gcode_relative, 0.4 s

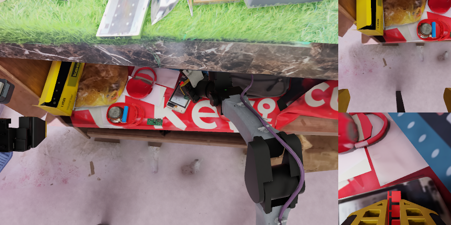R 550 -45 43, 44 62 -65, 81 -59 -2, 7. L 276 320 306, 45 -2 -89, 0 -100 3, 93. Camera 155 -20 760, 37 3 -93, 8 -100 0

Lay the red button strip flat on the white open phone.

T1 G91 G1 X-0.4 Y0.3 Z-1.7 A-0.2 B0.0 C0.1 S0.7
